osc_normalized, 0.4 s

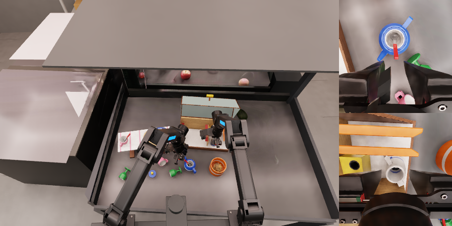R 484 -251 80, -1 0 -100, -100 9 1, 55. L 363 -43 118, -15 -25 -96, -93 35 5, 30. Camera -84 30 1219, 57 0 -82, -3 -100 -2

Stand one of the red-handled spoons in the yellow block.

[-0.093, 0.002, 0.175, 0.070, 0.035, -0.108, -0.33, -0.044, -0.036, -0.090, 0.082, -0.120, 0.044, 0.29]
